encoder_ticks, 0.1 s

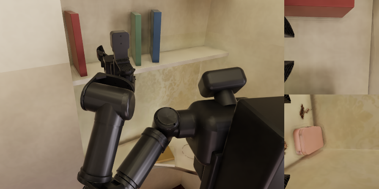R joints 73 -7 -6 -149 -8 -3 5, 262 -225 192, 95 13 -28, 13 -99 -2, 105. L joints 60 41 151 -143 151 47 37, 211 406 727, 96 22 16, 22 -98 1, 37. Camera -509 377 914, 87 -12 -48, -14 -99 0
2877,1971,1974,357,1953,2014,2109,105,2727,2518,3765,421,3766,2588,2473,37

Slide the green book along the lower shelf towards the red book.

2877,1971,1974,357,1953,2014,2109,105,2753,2518,3786,374,3801,2531,2481,38
